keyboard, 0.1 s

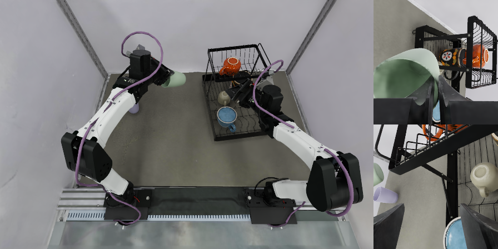R 185 636 514, -39 23 89, 73 66 15, 70. L -89 560 573, 32 42 85, 64 -76 13, 4. Camera 859, -3 87 49, 100 3 0

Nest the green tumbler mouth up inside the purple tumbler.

R> d6 f3 w5 i2 l3 x7 L> a10 f4 w3 k1 j3 x4
